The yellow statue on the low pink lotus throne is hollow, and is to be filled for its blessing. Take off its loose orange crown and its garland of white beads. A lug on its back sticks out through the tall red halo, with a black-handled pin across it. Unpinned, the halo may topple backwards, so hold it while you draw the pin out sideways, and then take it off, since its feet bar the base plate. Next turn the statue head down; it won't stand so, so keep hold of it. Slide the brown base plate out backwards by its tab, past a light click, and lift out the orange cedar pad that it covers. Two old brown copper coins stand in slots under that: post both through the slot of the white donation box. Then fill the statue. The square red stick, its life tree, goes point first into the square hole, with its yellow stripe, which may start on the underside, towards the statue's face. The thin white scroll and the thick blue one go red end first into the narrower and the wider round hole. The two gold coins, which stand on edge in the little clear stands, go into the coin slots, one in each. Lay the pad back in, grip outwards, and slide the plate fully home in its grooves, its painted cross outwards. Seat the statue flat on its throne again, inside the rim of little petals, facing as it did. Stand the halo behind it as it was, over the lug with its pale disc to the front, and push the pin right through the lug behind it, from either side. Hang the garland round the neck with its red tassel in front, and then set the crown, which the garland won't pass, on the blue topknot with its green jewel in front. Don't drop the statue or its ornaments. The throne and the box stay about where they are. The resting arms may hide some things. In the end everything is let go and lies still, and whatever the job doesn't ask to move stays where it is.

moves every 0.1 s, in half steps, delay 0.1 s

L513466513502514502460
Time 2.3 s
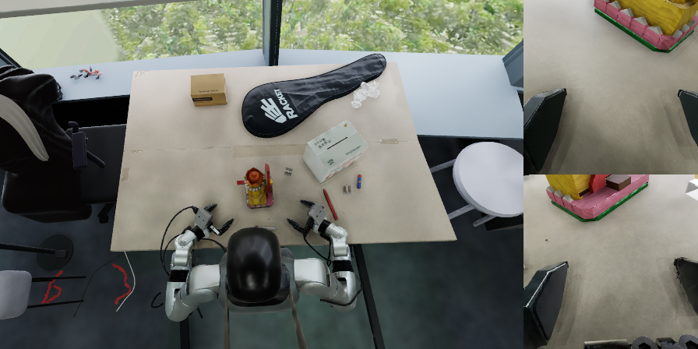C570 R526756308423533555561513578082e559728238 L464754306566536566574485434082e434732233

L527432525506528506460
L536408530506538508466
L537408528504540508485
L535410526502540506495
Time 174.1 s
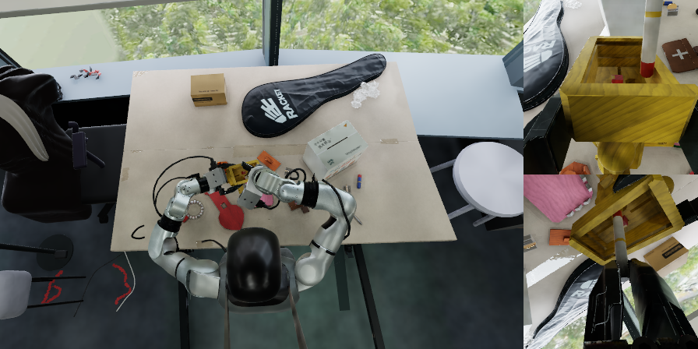C570 R490707326474587542414460531009e547674295 L480719329585535539532524408062e424716271

R493494510506502502492
R495490510
R497488510
R497488510
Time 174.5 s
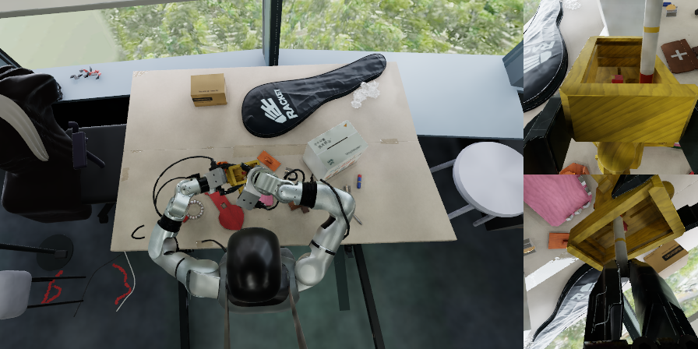C570 R489708326474587542414459531009e546674295 L480719329586535538532524408062e424716271

R497488510
R500488508
R500490508
R498492504
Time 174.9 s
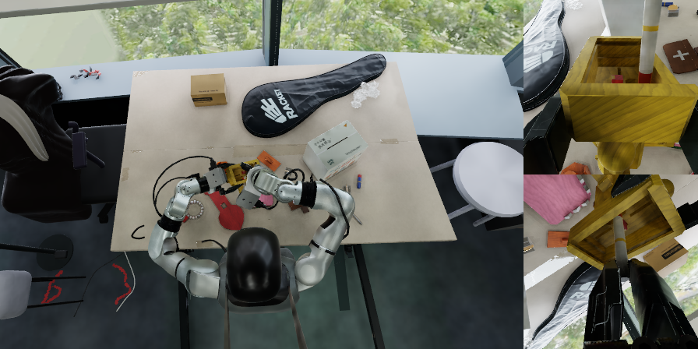C570 R489708327474587543414459531009e546674295 L480719330585535539532524408062e424716271

R498494504
R498496500
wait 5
R498504500
R498506502
R496510502502500502492
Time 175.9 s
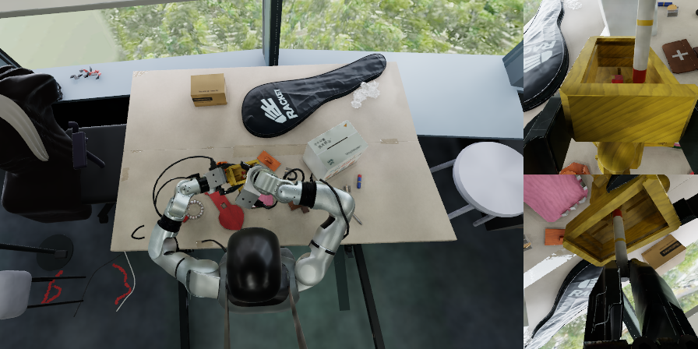C570 R489707327473586544415458530009e546674295 L480719329585535539532524408062e424716271

R496514502
R498514500
R500512500
R502510500
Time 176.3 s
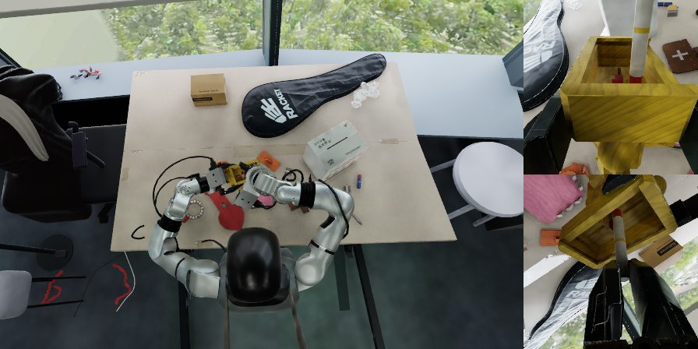C570 R488708327472585545415456530009e546674295 L480719329585535539532524408062e424716271

R502508500
R502508500
R502508500
R502508500
R500506502
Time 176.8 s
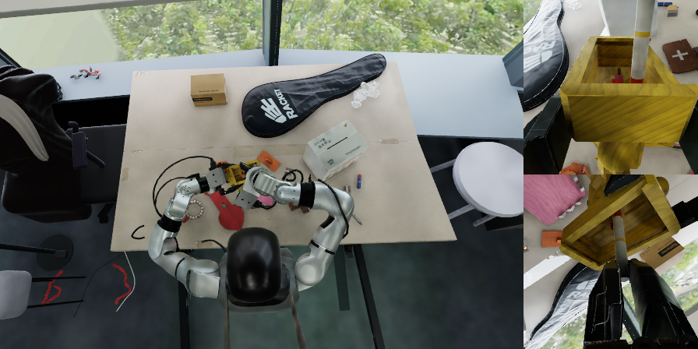C570 R488709327473585545415457530009e546674295 L480719329585535539532524408062e424716271

R500506502e500492496
R498504502e500492496
R500504500
hold
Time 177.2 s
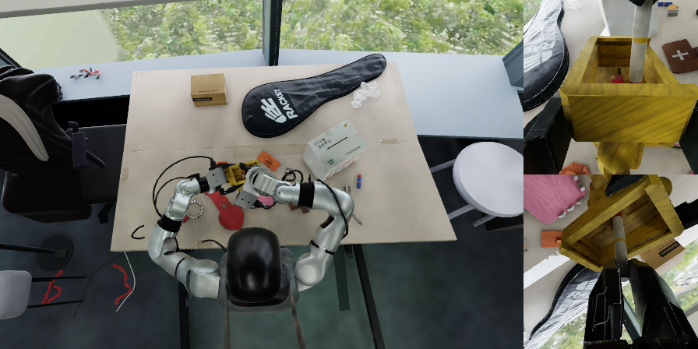C570 R488710328473585545415457530009e546674295 L480719329585535539532524408062e424716271

R498504498
R498504498
R498504500
R498504500
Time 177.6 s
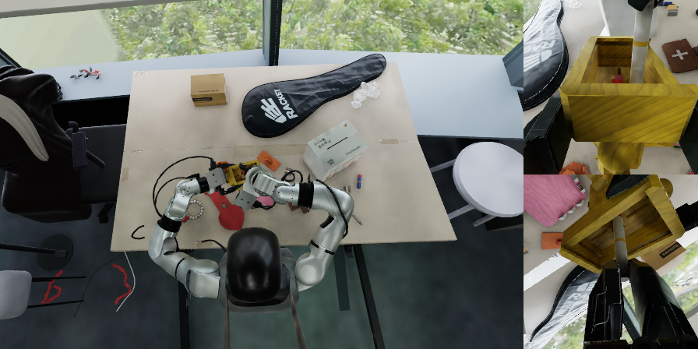C570 R488710328473585545415457530009e545674295 L480719329585535539532523408062e424716271

hold
hold
hold
hold
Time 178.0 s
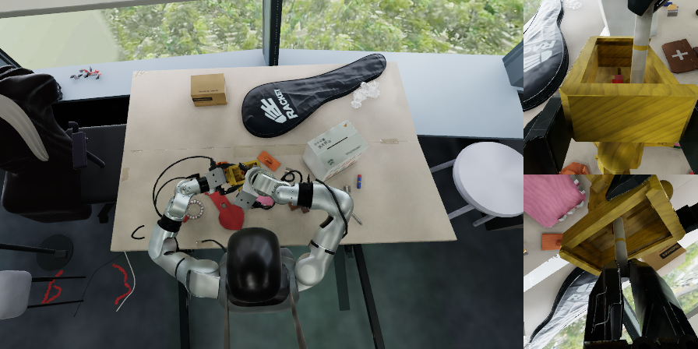C570 R488710327473585545415457530009e545674296 L480719329585535539532524408062e424716271

R496510502
R490520501
R488524501
R490520503
R492518504
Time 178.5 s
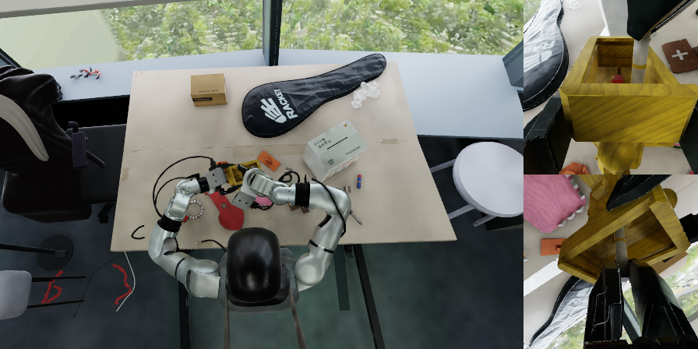C570 R486714328473586544415457530009e544676297 L480719329585535539532523408062e424716271

R496510502
R496508502
R496510502
R494514502
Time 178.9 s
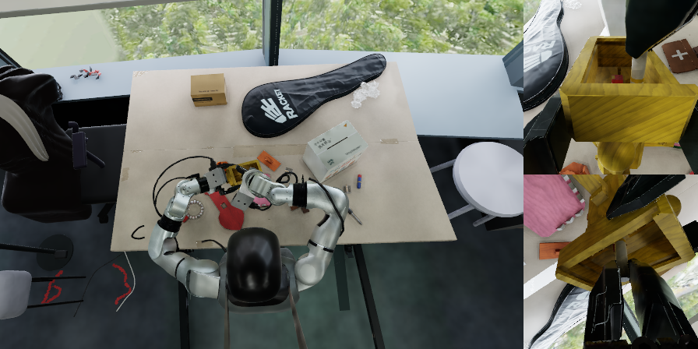C570 R485716328473585544415457530009e543677297 L480719329585535539532523408062e424716271

R494512502
R496508502
hold
hold
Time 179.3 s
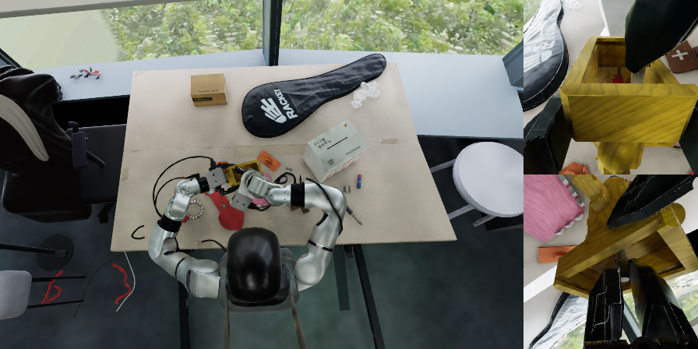C570 R484718328473585544415457530009e542677298 L480719329585535539532524408062e424716271

hold
hold
R500498500500500502514
R500498500500500502507
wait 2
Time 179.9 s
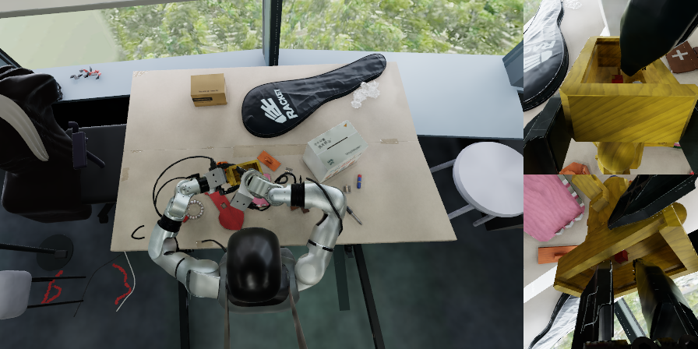C570 R484718328472585544415457530016e542677298 L480719329585535539532524408062e424716271

hold
hold
R508480496
R516462495
R532472492498514506512
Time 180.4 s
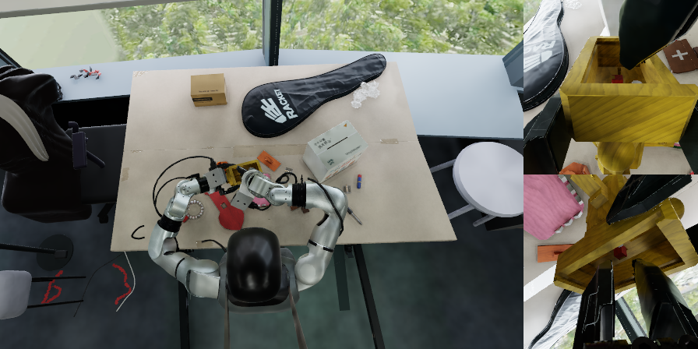C570 R486714328472585545416456531018e545677297 L480719329585535539532524408062e424716271

R541492490495526514512
R549508489493536518507
R549512491493538520500
R549512491493540522500
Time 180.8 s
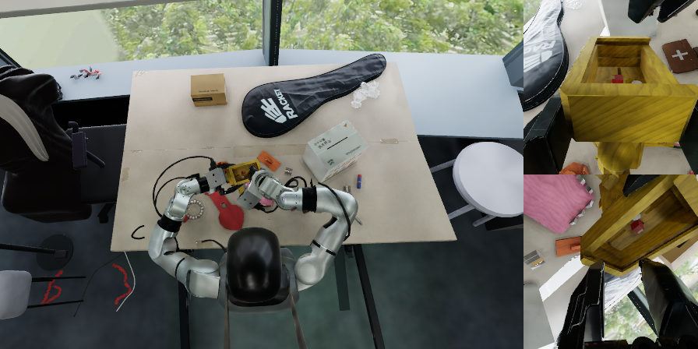C570 R494715327473584548427450547026e550677294 L480719329585535539532524408062e424716271

R548514493495540522500
R550514493495538522500
R550516495495538522500
R552516495495538522500
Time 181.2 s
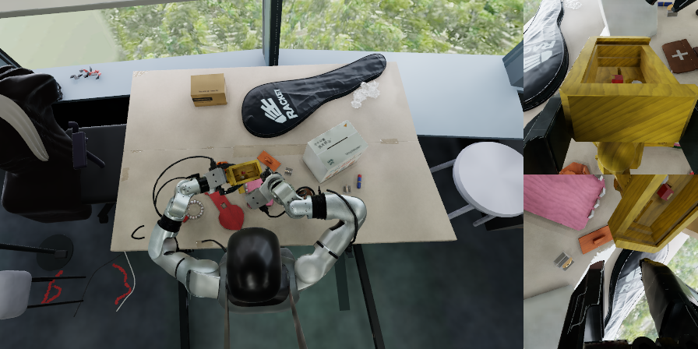C570 R503717326474582551449443564026e557680291 L480719329585535539532524408062e424716271

R552516495495538522500
R552514497497538522500
R550514497497538522500
R552514499497538522500
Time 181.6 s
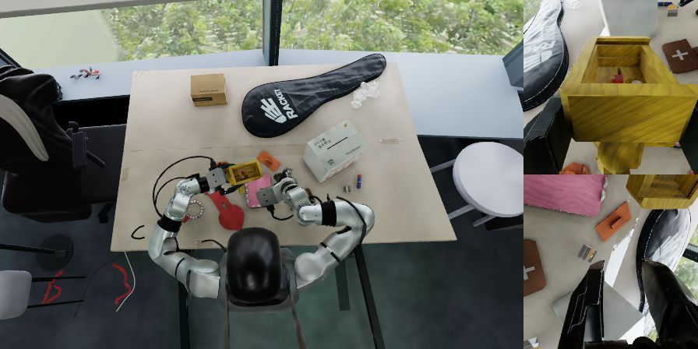C570 R513720326476580555473440576026e562685287 L480719329585535539532524408062e424716271

R554516499497538522500
R554516501499538522500
R552514501499538522500
R552510503501538522500
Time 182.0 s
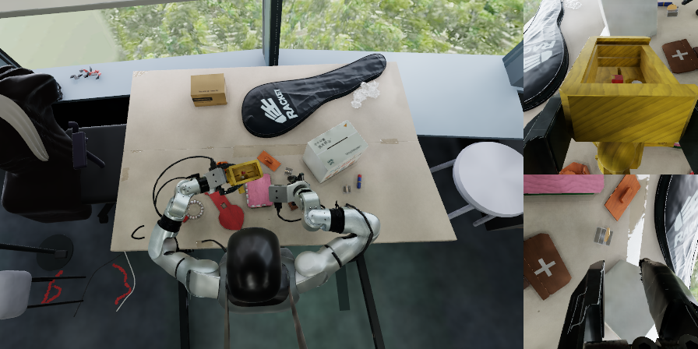C570 R523725325480579557501442581026e567691282 L480719329585535539532524408062e424716271

R554510503501538522500
R556512503501538522500
R556510505501536524500
R556508507503536524500
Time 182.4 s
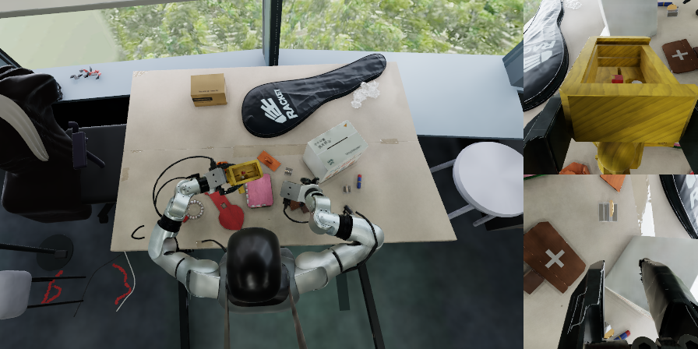C570 R533729325483579560528446579026e571697275 L480719329585535539532524408062e424716271

R554508509503536524500
R554510509503536524500
R558512509501538524500
R558512507501538524500
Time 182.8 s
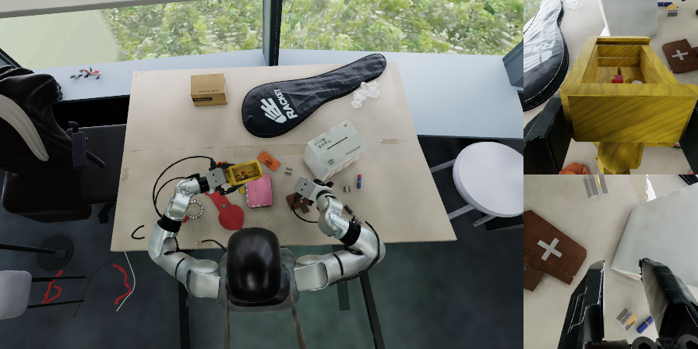C570 R544733326486577562556455569026e573704267 L480719329585535539532524408062e424716271

R560512509503538522500e504520466
R562516507501538522500e504516468
R556520503499536524500
R554518503499534526500
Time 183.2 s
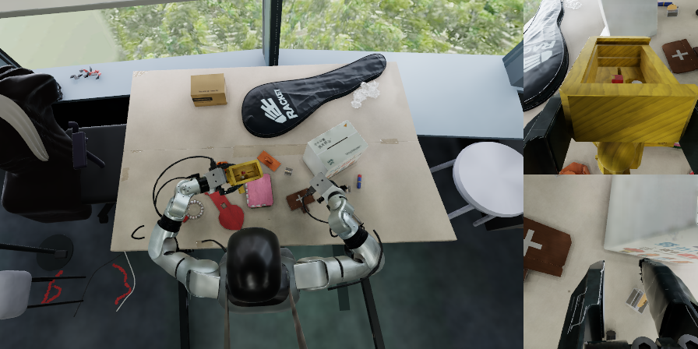C570 R553736327490576565575463555026e574709263 L480719329585535539532524408062e424716271

R556520503497534526500
R558520503497534526500
R556522501497536526500
R556524499497536524500
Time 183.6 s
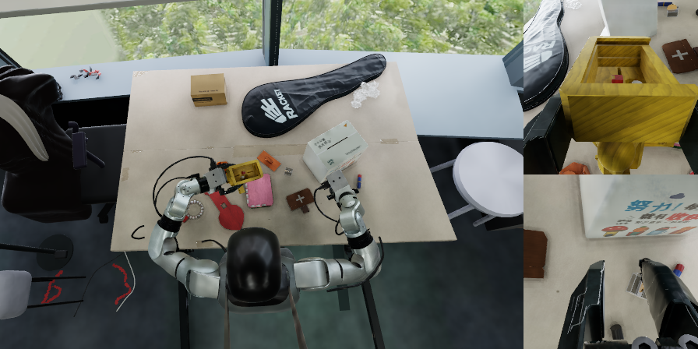C570 R563739328492575565590477537026e573713260 L480719329585535539532524408062e424716271

R558524499495536524500
R560524497495534524500e500500494
R560522497495534526500e502496498
R552520499494532528500
